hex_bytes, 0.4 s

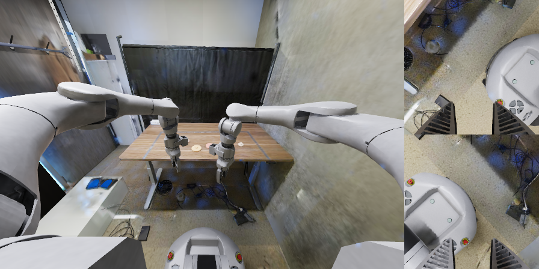R 122 550 449, 0 100 0, 67 0 74, 49. L -160 548 528, 0 100 0, 65 0 -76, 49. Base. Camera 643, 1 50 87, 100 -1 0

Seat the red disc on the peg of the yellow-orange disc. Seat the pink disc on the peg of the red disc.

800800800800800800966800800800800800800969902809800
